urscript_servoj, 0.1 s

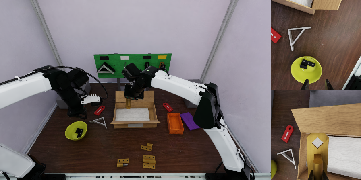R joints 52 132 131 -58 6 49, 367 33 174, 40 33 -85, 9 -94 -33, 11. L joints -31 83 77 -75 6 39, 228 243 189, 8 -17 -98, -95 -32 -2, 24. Camera -162 2 664, 77 0 -63, 0 -100 0
servoj([0.9063, 2.3037, 2.2933, -1.0111, 0.1060, 0.8508]) # right
rq_move(225) # right
servoj([-0.5432, 1.4516, 1.3424, -1.3008, 0.1015, 0.6863]) # left
rq_move(189) # left

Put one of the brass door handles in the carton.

servoj([0.9023, 2.3579, 2.2553, -1.0492, 0.0952, 0.8520]) # right
rq_move(255) # right
rq_move(190) # left
